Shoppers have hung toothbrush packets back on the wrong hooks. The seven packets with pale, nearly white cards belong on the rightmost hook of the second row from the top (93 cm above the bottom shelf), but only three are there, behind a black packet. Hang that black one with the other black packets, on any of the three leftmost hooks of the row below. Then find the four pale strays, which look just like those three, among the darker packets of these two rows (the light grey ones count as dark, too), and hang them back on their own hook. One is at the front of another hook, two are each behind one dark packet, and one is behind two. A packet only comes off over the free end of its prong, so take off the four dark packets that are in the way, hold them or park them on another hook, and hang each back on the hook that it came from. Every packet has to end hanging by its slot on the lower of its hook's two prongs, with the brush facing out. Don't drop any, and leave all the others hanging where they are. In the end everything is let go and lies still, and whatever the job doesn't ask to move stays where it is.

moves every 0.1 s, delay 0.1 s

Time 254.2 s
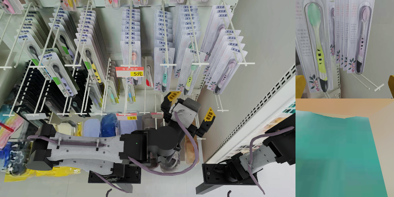C560 R647648359502556583600502496094 L531637327558499581581499442093

L506511491500512503500
L502513494500510503500
L498512495500510503500
L499511496500508503500
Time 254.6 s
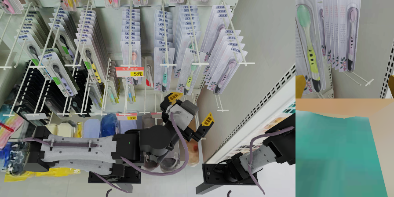C560 R647648359502556583600502496094 L531637325566499575575499434093

L502511497500506503500
L505513499500504503500
L504514500500502504500
L503514500500501504500
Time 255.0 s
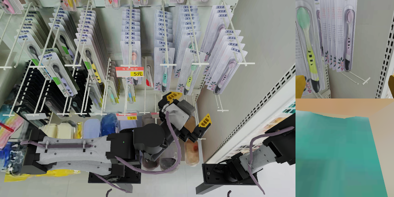C560 R647648359502556583600502496094 L530636324570498572572499430093

L503513500500501504500
L502511501
L502506501
L501504500
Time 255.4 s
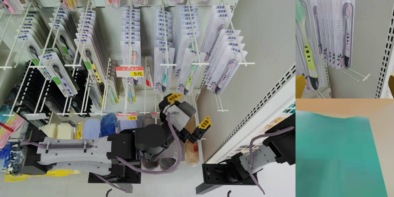C560 R647648359502556583600502496094 L531639324570500571571501430093

L501502500
L501502500
hold
hold
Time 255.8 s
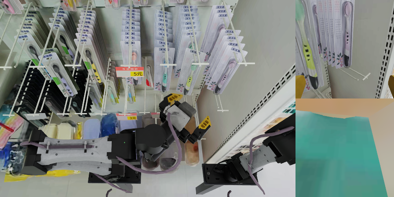C560 R647648359502556583600502496094 L531640324570501571571501430093

hold
hold
hold
hold
